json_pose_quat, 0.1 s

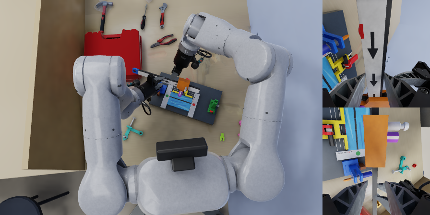R 425 -46 205, -35 39 -85, -80 36 49, 24. L 418 -5 182, 53 -74 -42, 43 -19 88, 26. Camera 22 50 1057, 30 -3 -95, -10 -99 0
{"right": {"position": [0.425, -0.046, 0.205], "rotation": [0.049, 0.499, -0.824, -0.266], "gripper": 0.024}, "left": {"position": [0.418, -0.005, 0.182], "rotation": [0.529, 0.766, 0.351, 0.101], "gripper": 0.026}}

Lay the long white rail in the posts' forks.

{"right": {"position": [0.426, -0.048, 0.204], "rotation": [0.048, 0.496, -0.826, -0.265], "gripper": 0.023}, "left": {"gripper": 0.000}}
